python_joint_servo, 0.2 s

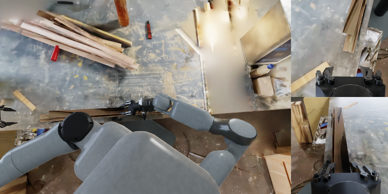R joints 12 71 -78 106 50 -15 -32, 149 228 70, -48 64 -59, 80 59 -1, 40. L joints 163 -66 -112 -77 -20 -30 81, -216 674 161, 17 -13 -98, -60 -80 0, 72. Camera 111 12 972, 21 14 -97, 56 -83 0
right.servo_j([0.216, 1.235, -1.367, 1.854, 0.871, -0.264, -0.554])
right.gripper.move(0.040)
left.servo_j([2.837, -1.144, -1.947, -1.345, -0.348, -0.526, 1.422])
left.gripper.move(0.072)

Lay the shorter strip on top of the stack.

right.servo_j([0.210, 1.237, -1.368, 1.863, 0.866, -0.257, -0.545])
right.gripper.move(0.000)
